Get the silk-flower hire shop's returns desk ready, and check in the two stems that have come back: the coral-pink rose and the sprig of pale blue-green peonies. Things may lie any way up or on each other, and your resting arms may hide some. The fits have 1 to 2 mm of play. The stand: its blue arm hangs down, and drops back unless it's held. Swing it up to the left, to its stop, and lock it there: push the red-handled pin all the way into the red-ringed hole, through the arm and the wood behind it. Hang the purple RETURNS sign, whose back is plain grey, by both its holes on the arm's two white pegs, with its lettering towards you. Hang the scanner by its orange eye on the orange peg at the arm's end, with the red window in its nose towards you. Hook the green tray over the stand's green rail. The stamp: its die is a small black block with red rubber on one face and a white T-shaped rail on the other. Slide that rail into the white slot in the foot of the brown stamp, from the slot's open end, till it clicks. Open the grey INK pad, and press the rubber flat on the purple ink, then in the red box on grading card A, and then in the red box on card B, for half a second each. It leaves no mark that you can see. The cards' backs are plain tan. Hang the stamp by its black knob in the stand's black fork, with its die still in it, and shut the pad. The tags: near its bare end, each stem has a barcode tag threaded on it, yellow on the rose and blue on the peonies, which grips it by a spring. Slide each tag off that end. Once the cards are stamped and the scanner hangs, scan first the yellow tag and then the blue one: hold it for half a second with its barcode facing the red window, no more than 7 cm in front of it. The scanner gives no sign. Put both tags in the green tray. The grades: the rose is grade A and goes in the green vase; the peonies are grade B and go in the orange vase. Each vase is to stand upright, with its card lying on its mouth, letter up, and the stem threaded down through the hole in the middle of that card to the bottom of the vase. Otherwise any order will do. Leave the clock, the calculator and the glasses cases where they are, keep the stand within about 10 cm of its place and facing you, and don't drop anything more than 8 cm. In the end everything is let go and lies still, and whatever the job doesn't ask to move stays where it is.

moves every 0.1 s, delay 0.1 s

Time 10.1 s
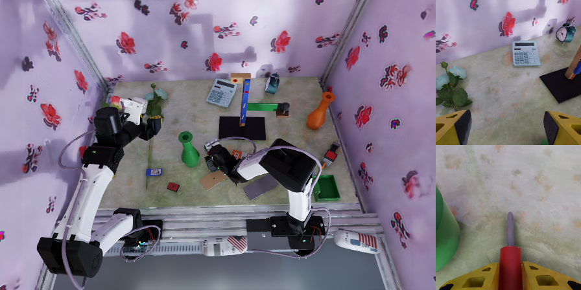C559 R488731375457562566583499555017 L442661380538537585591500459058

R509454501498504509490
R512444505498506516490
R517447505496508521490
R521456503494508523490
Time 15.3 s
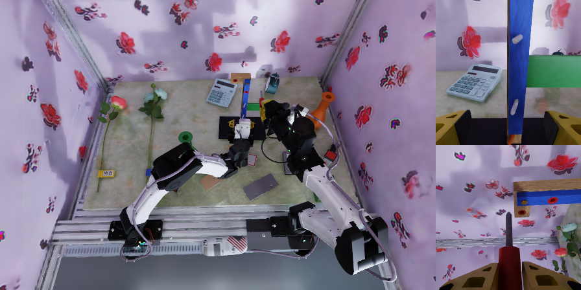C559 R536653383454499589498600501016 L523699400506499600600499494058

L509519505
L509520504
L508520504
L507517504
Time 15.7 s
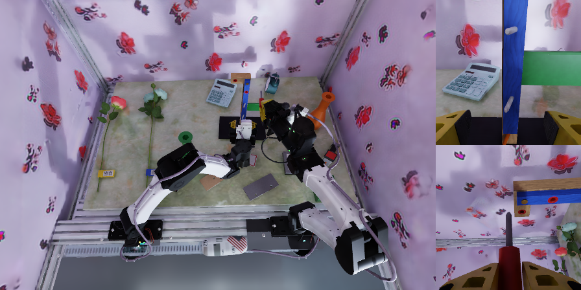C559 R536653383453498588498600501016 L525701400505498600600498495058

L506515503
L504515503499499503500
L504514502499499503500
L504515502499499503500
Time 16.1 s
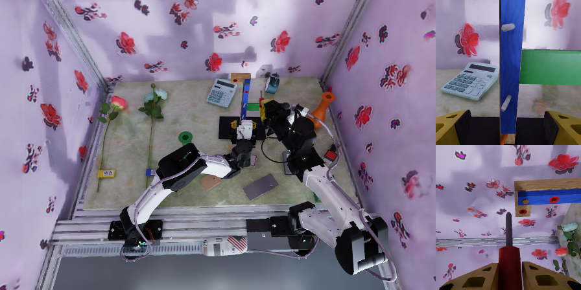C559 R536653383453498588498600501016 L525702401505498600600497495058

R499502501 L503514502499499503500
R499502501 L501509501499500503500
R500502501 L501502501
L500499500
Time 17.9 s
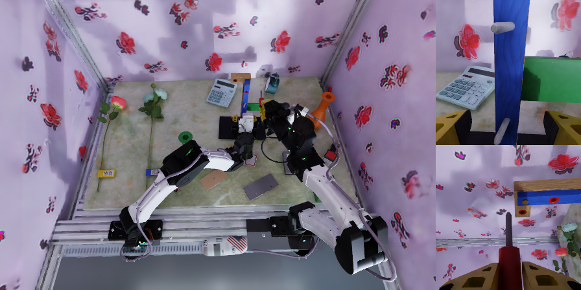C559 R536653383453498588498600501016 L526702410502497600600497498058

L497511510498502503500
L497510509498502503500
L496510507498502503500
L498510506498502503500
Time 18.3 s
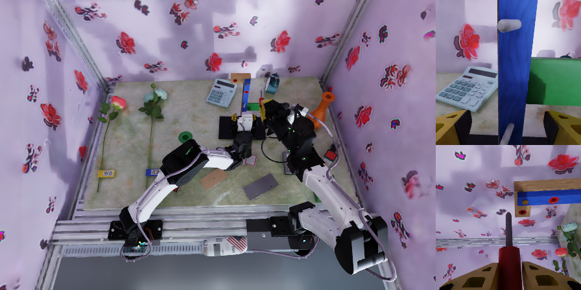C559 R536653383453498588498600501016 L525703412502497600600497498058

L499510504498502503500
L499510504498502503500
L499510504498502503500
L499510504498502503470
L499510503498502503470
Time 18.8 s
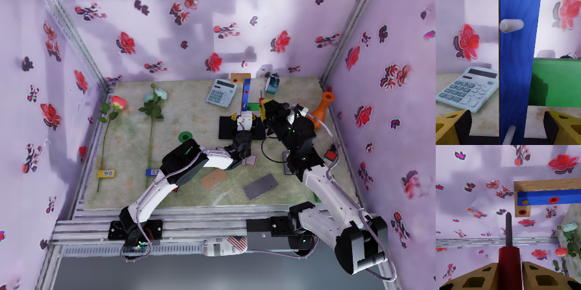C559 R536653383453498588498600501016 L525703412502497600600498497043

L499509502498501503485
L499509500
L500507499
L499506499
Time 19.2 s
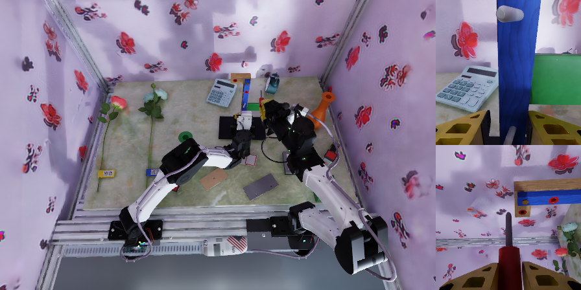C559 R536653383453498588498600501017 L525704413504499600600500496028

L499504499
L499502499
hold
hold
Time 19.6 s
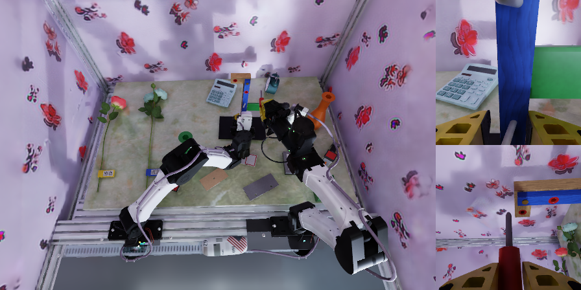C559 R536653383453498588498600501017 L525705413504499600600500496028

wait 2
L499499500
L499499501
L498499503500500502500
L496498504501500504500
L492498505501500506500
L488497505501500508500
L486494505502500508500
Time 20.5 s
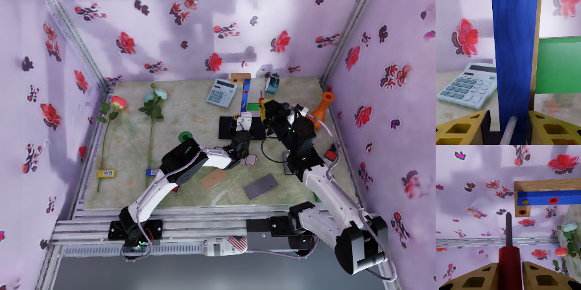C559 R536653383453498588498600501017 L523708414503501600600507497028

L486487505503500507500
L486478506504501507500
L486471507505501506500
L484461508506500506500
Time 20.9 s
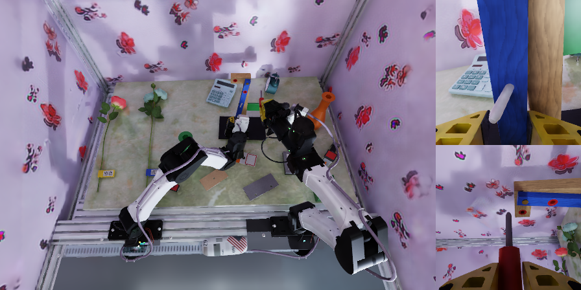C559 R536653383453498588498600501017 L518715415503506600597523496028

L483450508507499505500
L483439507507498506500
L484434505506496507500
L484432503502495511500
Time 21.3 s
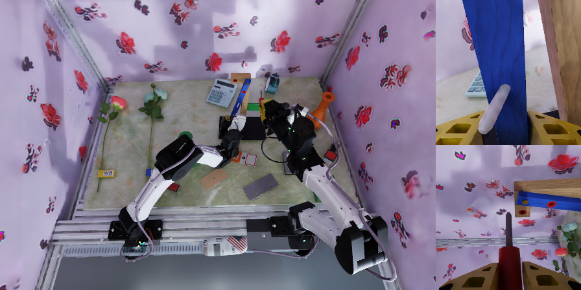C559 R536653383453498588498600501017 L513710417501505600594535497028

L482435502499493514500
L480437501496493518500
L477439502495493521500
L476440503495494523500
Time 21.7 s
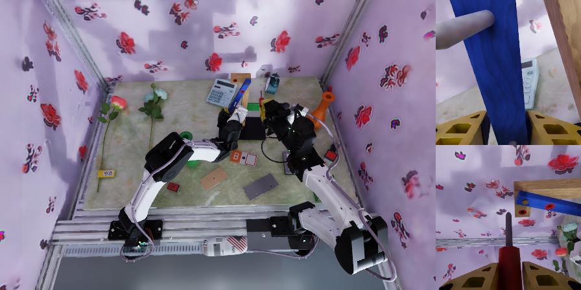C559 R536653383453498588498600501017 L510700417498511599585552496028

L476437503496495524500
L476437502498498524500
L475437501499499524500
L475439501500501523500
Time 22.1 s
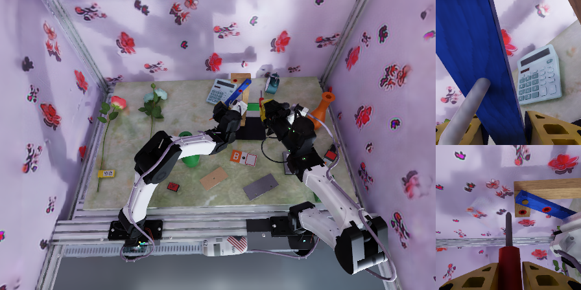C559 R536653383453498588498600501017 L504692418494518598567573491028

L476439502501504522500
L475440501503507521500
L474441501505509520500
L469445499506510520500
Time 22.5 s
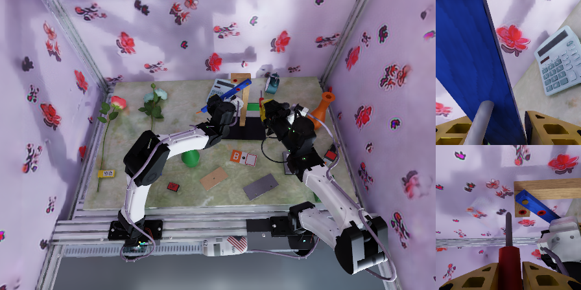C559 R536653383453498588498600501017 L497684419494520598546588485028

L466450499508511519500
L464451500510510517500
L464447501514510515500
L467440501517509512500
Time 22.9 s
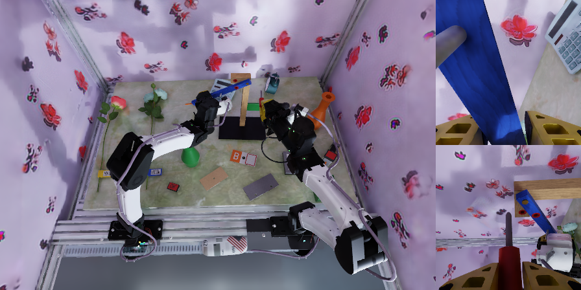C559 R536653383453498588498600501017 L486682419499521598521596479028

L469434500520509511500
L474431499521507509500
L477431499521506508500
L486431497520505506500
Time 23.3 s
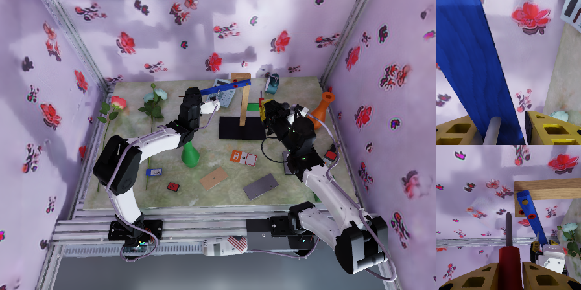C559 R536653383453498588498600501017 L476676420503514599504599486028

L491433495518504505500
R495502501 L494438494516503503500
R490503503 L496441494514502501500
R478505506 L496446494513501498500
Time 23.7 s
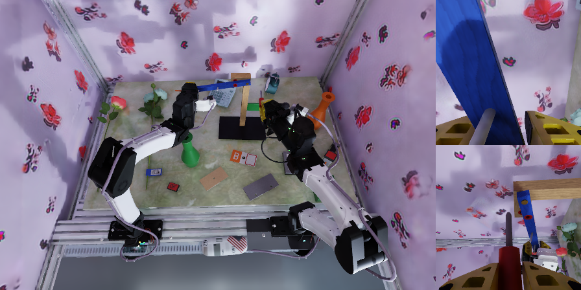C559 R536654384453500588498600500017 L475671421506510599493599490028

R469504509 L496448495513501496500
R464502512502502501490 L497450495512500495500
R468496514503505502490 L497450495512500494500
R480486511505506503490 L497450495512501494500
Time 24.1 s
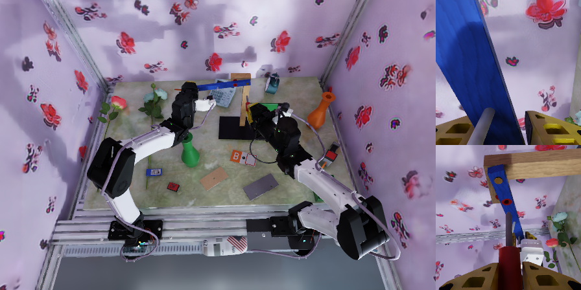C559 R522664386449507586502600493017 L474670421506509599491599491028

R485477513507506504490 L497450495512501494486
R488471514509506505490 L497454495511500494486
R486473515508505505490 L499465496508500495489
R490476511507504504490 L500495498501500500494
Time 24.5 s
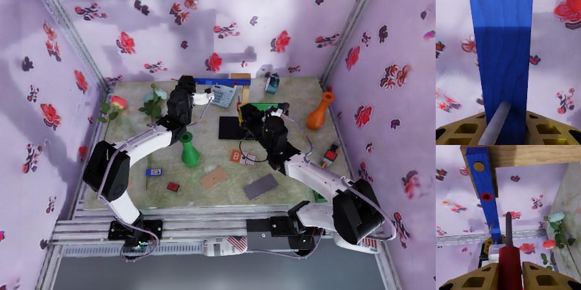C559 R517665389450507587502600493017 L473658420506499600496600501020

R495476511507504504490 L499501500500500499494
R497475512507504504490 L499501500500500499495
R497475513506503504490 L500501500500500499505
R497477513506503503490
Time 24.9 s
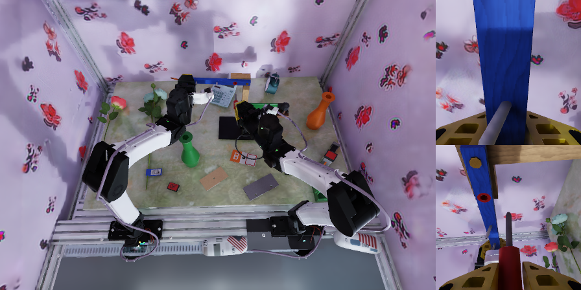C559 R515665392451506587501600494017 L473658420506499600496600501020

R499477511506503503490
R499478511506502503490
R500478511505502503490
R500478510505502503490
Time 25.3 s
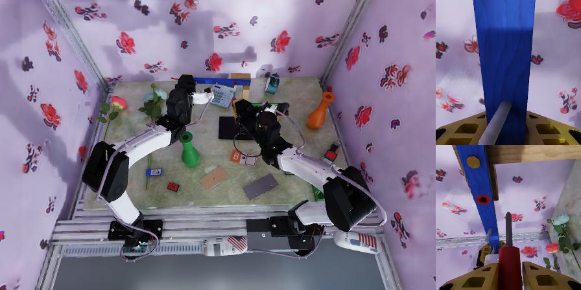C559 R514665394452506587501600494017 L473658420506499600496600501020

R500478508506502503490
R500479505505502503490
R500480505505501503490
R500480504505501503490
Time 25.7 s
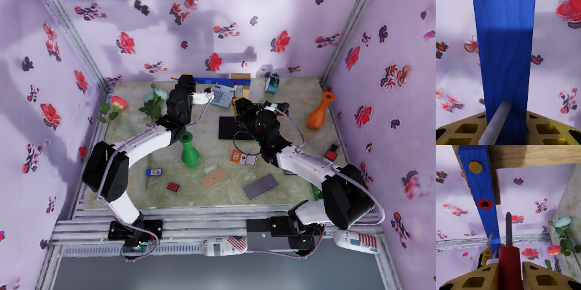C559 R514664395452505588501600495017 L473658420506499600496600501020

R500480504505501503490
R500482503505501503490
R500489502503501502490
R501496501
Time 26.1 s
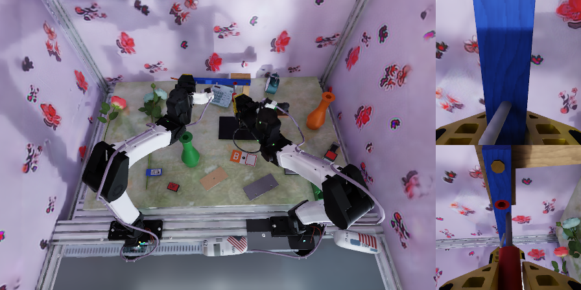C559 R514659396452500588498600499017 L473658420506499600496600501020

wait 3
R501500502
R502500503
R502500504
R503500504499502500490
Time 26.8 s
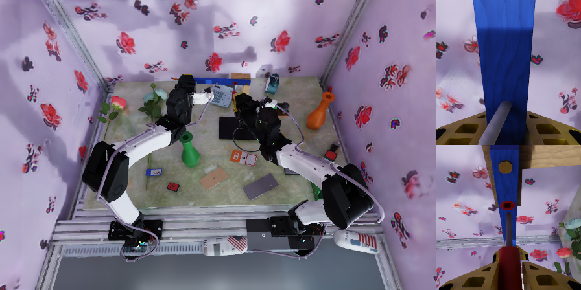C559 R514659397453499588498600499017 L473658420506499600496600501020

R502501503
R501501502
R501503501
R501502501
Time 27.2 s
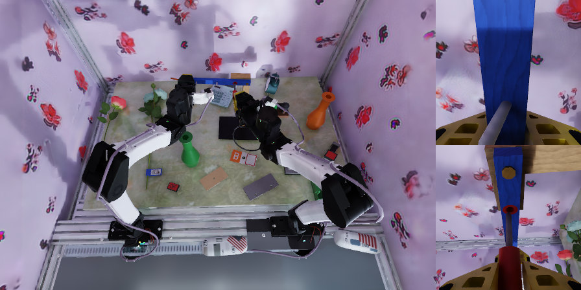C559 R515658397454499589497600500017 L473658420506499600496600501020

R501502501
R501502501
R501503501
R501503502
R500503503
R500503503
R500503502
R500502502
R500502502
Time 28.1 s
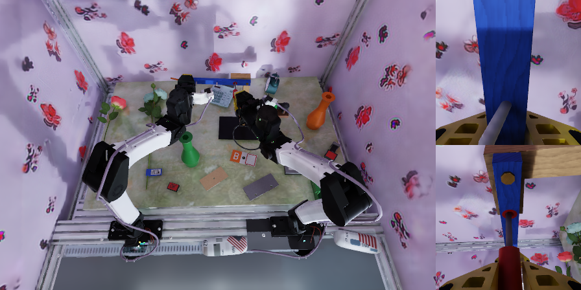C559 R515658398454499589498600499017 L473658420506499600496600501020

R499502503
R499501503
R499501503
R500501502
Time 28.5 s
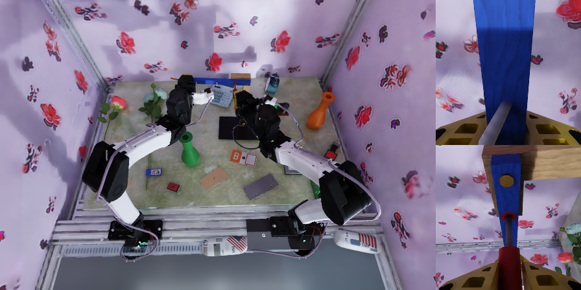C559 R515659399455500589498600499017 L473658420506499600496600501020

hold
hold
hold
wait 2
R499501503
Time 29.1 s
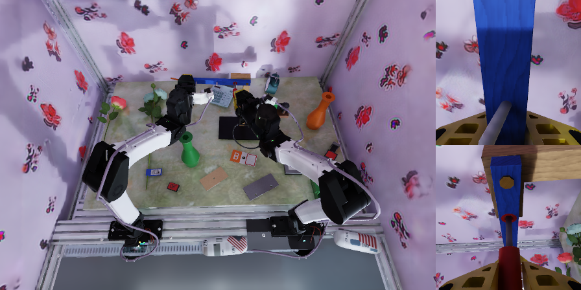C559 R515659400454500589498600499017 L473658420506499600496600501020

R499501505
R499501507
R500501506
R500501507
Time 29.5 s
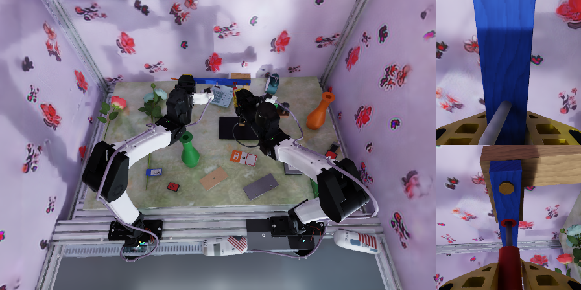C559 R515659402454500589498600499017 L473658420506499600496600501020

R500501507
R499501508
R499501508
R499501507
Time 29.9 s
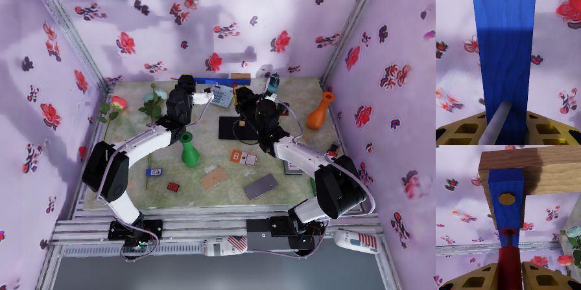C559 R515659404454500589498600499017 L473658420506499600496600501020

R500501507
R500501507
R499501508
R499502507
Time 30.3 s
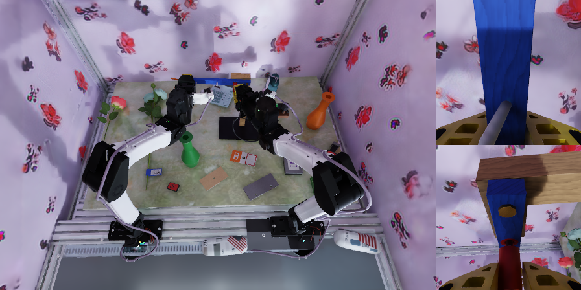C559 R515659407454500589498600499017 L473658420506499600496600501020

R499502507
R499502504
R499502503
R500500500
